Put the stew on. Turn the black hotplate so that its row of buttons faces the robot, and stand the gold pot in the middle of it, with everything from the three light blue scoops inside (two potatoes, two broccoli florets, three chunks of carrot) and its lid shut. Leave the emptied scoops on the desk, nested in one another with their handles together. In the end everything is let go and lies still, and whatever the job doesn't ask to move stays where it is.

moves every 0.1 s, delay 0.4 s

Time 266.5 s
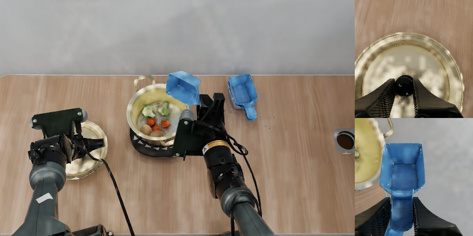C564 R513705363483533593521409536025 L434729343491589545598502517022

R509502500489512520490
R509503500489512520490 L509489503500503500490
R508503499490511519490 L518477506499506500490
R505503499492508514490 L518475507499506500490
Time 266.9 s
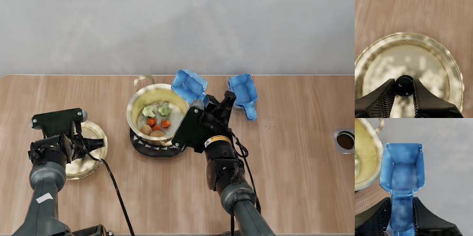C564 R516706363489542590544421542025 L434729343491589545598502517022

R504503499493507513490 L519469507500506500490
R504504499493507513490 L521466506501507500490
R505505500492508514490 L524462507501508500490
R503504499494505511490 L517472504501505501490
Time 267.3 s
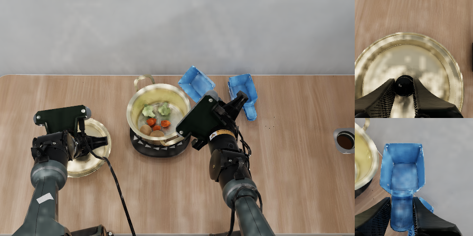C564 R519707363492549587563436543025 L438726344493589545599501514022

R503504499494505511490 L522479507501506501490
R503505500494505512490 L529483510500508501490
R504506500493506513490 L536481514501510500490
R501504500495503510490 L525487510500507500490
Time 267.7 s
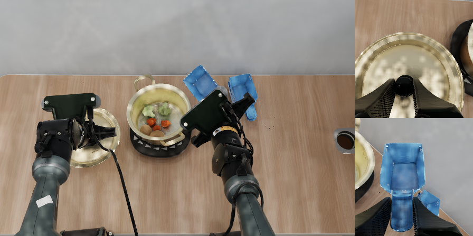C564 R521708364493554584574447541025 L444716346497589545600500506022

R501504500495503510490 L526493509499507500490
R501504500495504511490 L532497510499508500490
R502505500494505513490 L539498512499510500490
R500504500496503510490 L528498509500507500490
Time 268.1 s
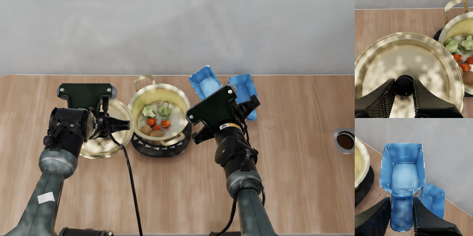C564 R523710364493559581583459537025 L454710350501589547600500497022

R499503500496503510490 L525496510500506500490
R499503500496503509490 L524494510500505499490
R499503500496503510490 L525493510500505499490
R498502500497502509490 L522494508499505499490
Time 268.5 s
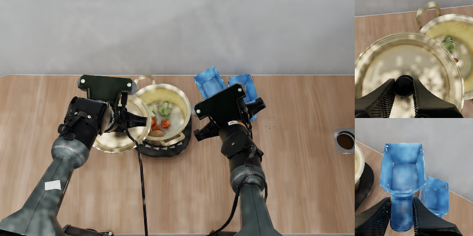C564 R525711364491562578589470534025 L464710353506589545599500488022

R497501500497501508490 L518496505499504499490
R496501500498501506490 L515496504499503499490
R496500500498500505490 L513497503499503499490
R496500500499500505490 L510497502
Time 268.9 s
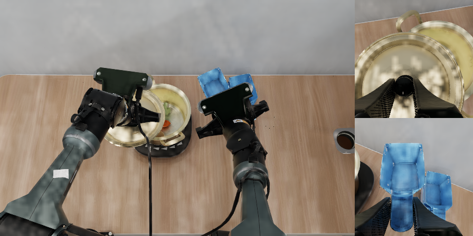C564 R527713364490564576593479530025 L471709356509589544598499482022

R498502500498501508490 L507498500
R499503500497503510490 L505498499
R500504501496504512490 L504498499
R499503501496503511490 L504498499
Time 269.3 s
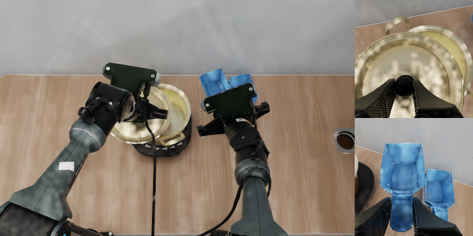C564 R527713364489565575594483529025 L475708358511589543598499478022

R497501501497502509490 L504498499
R495499500499500506490 L503498499
R494498500500499504490 L502499500
R494498500500499503490
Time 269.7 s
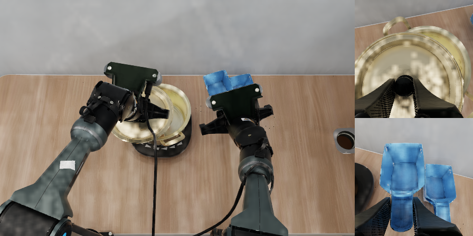C564 R529715365487567573597492524025 L476708358511589543598498478022

R495498499
R494498499
R495499500
R497499500
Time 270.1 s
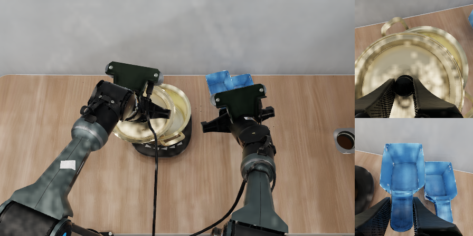C564 R529715365486567573598497522025 L477707358512590543597498477022

R498498500
hold
hold
hold
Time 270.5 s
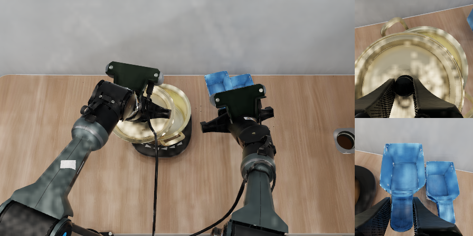C564 R529715365485567573597498522025 L477707358512590543597498477022

hold
R514499505499501498490 L507501504
R529497511498503497490 L515502507502500500490
R534498512497504497490 L517503509
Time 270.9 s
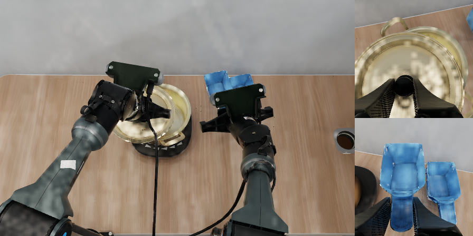C564 R528715365484567573597499522025 L477707358512590543597498477022

R536502512496503498490 L520502513505500502490
R537505512495501498490 L524501517507501502490
R527510509495500499490 L517504515506501501490
R517515505496499499490 L508507511505500501490
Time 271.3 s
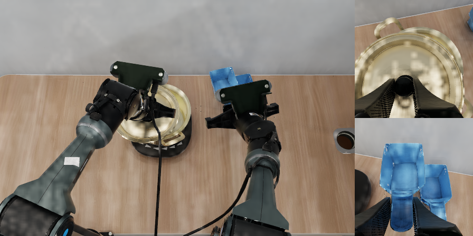C564 R533714367486567573598497521025 L480708358512590542597497478022

R507521502 L502511507503500501490
R503524501500499499490 L500515504
R501522501499499500490 L499515503
R501521500497500499490 L499513502
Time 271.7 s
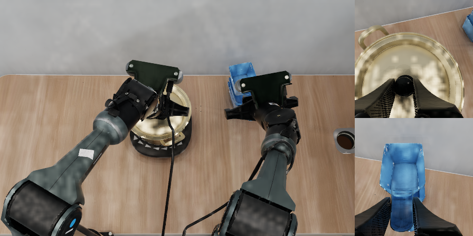C564 R544715371489571570598497518025 L487710361511589545597499478022

R502517500496501499490 L499507502
R501514500497502499490 L499504502
R500510500 L499502502502501500514
R500507500 L499502502
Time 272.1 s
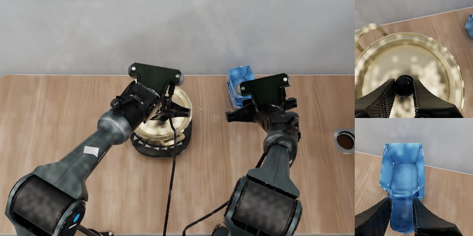C564 R544720372487571569598497521025 L487714362510589545598500478022

R500505498501500501490 L498502502502501501522
R500504497503500501490 L498502501501501501513
R500505496 L498501501501501501506
R500506496
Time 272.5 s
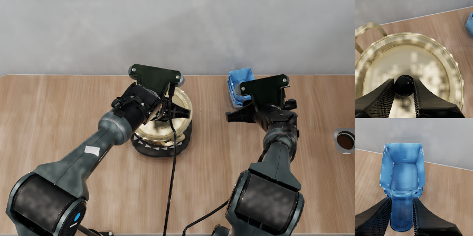C564 R545723373489572568598497519025 L487715362511588546598499478028

R500505496 L498489498
R500505496 L498478496
R500506495499501501514 L496465489
R500505496 L496457484
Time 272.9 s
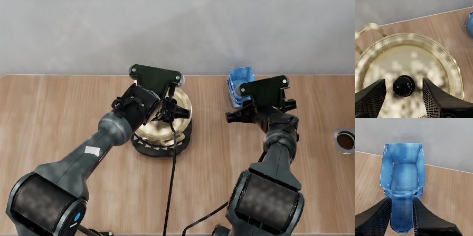C564 R545723373489570571598496520025 L487715363511588547597500478045

R500503498 L496458481
L499473485
L500486491
R500500500 L501494494
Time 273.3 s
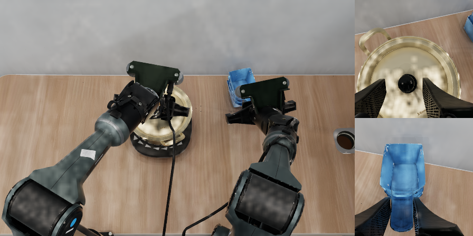C564 R545724373489570570598497519031 L486709362510587548598501478045

L502495496
R500493500 L502495496
R500486500 L502495496
R500474500 L502495497
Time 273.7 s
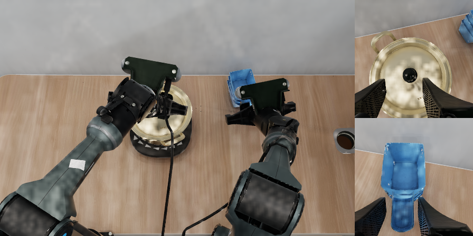C564 R545724372489570570598497519037 L485702359509587548598502478045

R500465501 L501496498
R500468502 L501498499
R501476495
R502482490
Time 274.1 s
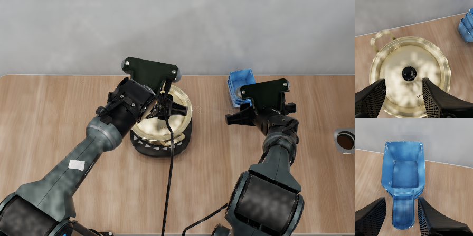C564 R545723372489571570598498518037 L485701358510588547597501478045

R503485488
R502487489
R501490490
R500493491
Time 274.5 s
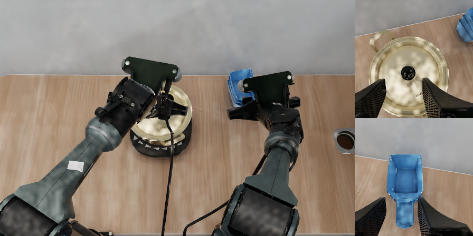C564 R545715371488571570598498518037 L485701358510588547597501477045

R500494491
R501494491
R501494491
R500495494
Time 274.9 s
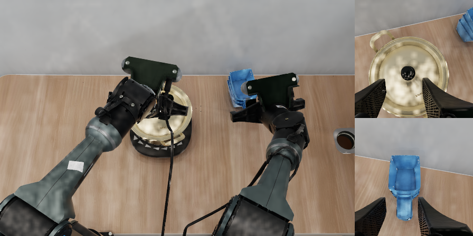C564 R546711367489570570598497519037 L486701358510588547597501477045

R499497496
R499498498
R499498498
R500498498
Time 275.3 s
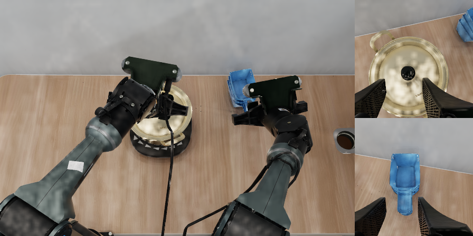C564 R547710365489570570598497518037 L486701358510588547597501477045

R500498499
R499498499
hold
hold
hold
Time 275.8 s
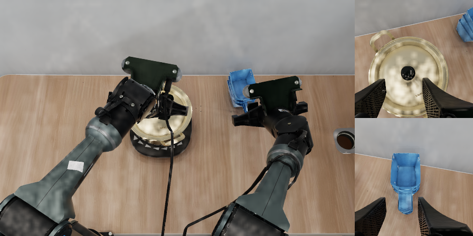C564 R547709365488570570598497519037 L486701358510588547597501477045

hold
hold
hold
hold
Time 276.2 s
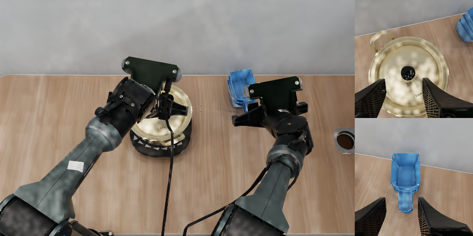C564 R547709364489570570598497518037 L486701358510588547597501477045

hold
hold
hold
hold
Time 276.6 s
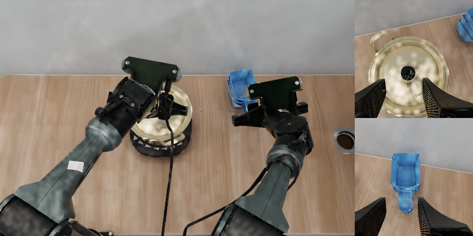C564 R547709364489570570598497518037 L486701358510588547597501477045

hold
hold
hold
hold
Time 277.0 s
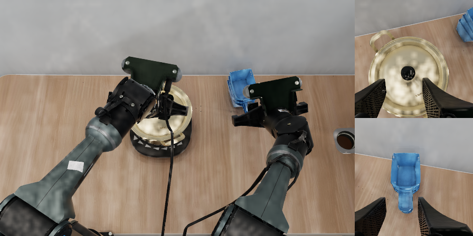C564 R547709364489570570598497518037 L486701358510588547597501477045

done
